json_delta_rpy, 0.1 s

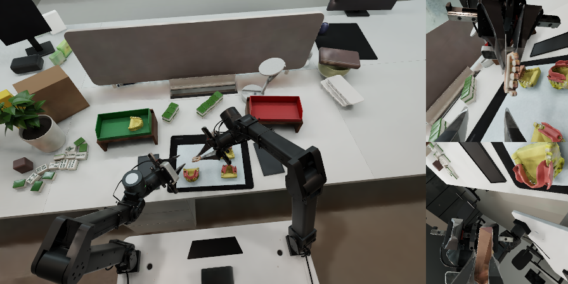R 308 24 168, -22 85 -49, -59 -51 -63, 14. L 302 103 158, 62 -78 -9, -67 -47 -57, 34. Camera -86 -1 887, 53 -3 -84, -9 -100 -2

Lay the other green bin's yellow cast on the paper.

{"right": {"position": {"x": 1.0, "y": -1.3, "z": 0.5}, "rotation": {"roll": 0.2, "pitch": -2.6, "yaw": 1.5}, "grip": 0.11}, "left": {"position": {"x": 5.2, "y": 10.1, "z": 1.1}, "rotation": {"roll": -0.4, "pitch": 2.0, "yaw": 2.2}, "grip": 0.39}}
